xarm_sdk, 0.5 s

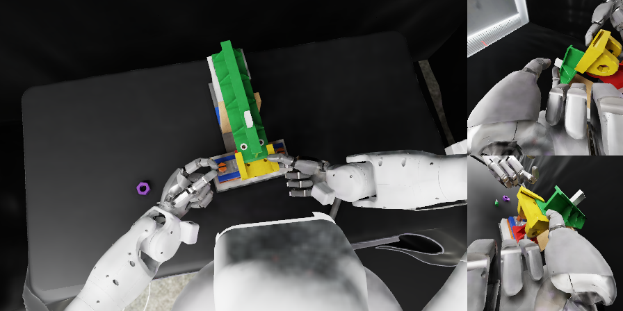R 368 -63 181, 22 98 -2, 6 1 100, 64, tips -52 -60 199, -50 -140 199, -23 -78 94, -2 -80 88, 17 -86 79. L 364 71 251, 16 -86 48, 71 -24 -67, 10, tips -47 86 187, -47 106 188, -27 82 91, -7 83 86, 12 89 76. Camera 188 52 1101, 23 -3 -97, -13 -99 0
right.set_servo_cartesian([368.4, -62.9, 181.1, 91.2, -3.5, 167.2])
right.set_gripper_position(576)
right.move_thumb(-52.3, -60.1, 198.7)
right.move_index(-49.8, -139.7, 199.0)
right.move_middle(-22.5, -78.5, 94.1)
right.move_ring(-2.3, -80.0, 88.3)
right.move_little(16.7, -85.6, 78.7)
left.set_servo_cartesian([363.9, 70.6, 250.8, -54.2, 34.8, -147.3])
left.set_gripper_position(93)
left.move_thumb(-47.5, 86.2, 186.6)
left.move_index(-47.3, 105.5, 187.6)
left.move_middle(-27.3, 81.8, 90.8)
left.move_ring(-7.3, 83.2, 86.1)
left.move_little(12.1, 88.6, 76.0)

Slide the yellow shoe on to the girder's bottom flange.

right.set_servo_cartesian([386.1, -60.3, 181.0, 91.2, -3.6, 167.2])
right.set_gripper_position(509)
right.move_thumb(-52.3, -60.0, 198.7)
right.move_index(-50.2, -140.6, 198.9)
right.move_middle(-22.5, -78.4, 94.2)
right.move_ring(-2.3, -79.9, 88.4)
left.set_servo_cartesian([363.9, 70.6, 250.9, -54.4, 34.8, -147.4])
left.set_gripper_position(102)
left.move_thumb(-47.4, 86.5, 186.4)
